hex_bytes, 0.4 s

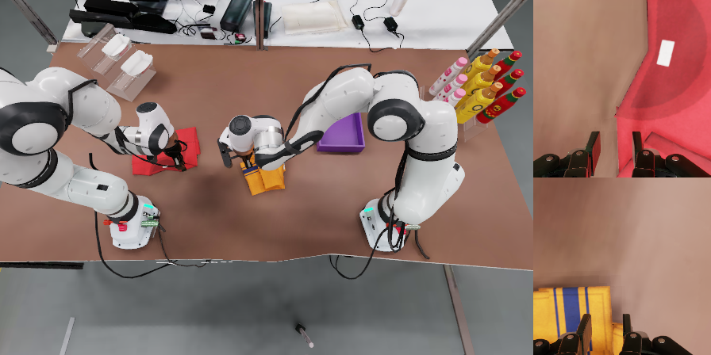R -81 1022 482, -5 99 13, -33 -14 93, 32. L -368 1052 461, 7 98 -18, -34 20 92, 30. Camera 1088, 1 93 36, 100 -1 0

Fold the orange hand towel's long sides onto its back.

80280280B80C808800A15800800800800800800A86
